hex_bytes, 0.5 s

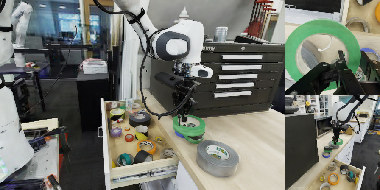R 167 302 560, 3 100 -1, -36 2 93, 25. Camera 439, 1 36 93, 100 -4 0

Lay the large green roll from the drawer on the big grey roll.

5BD49D97C7FA808800FFF
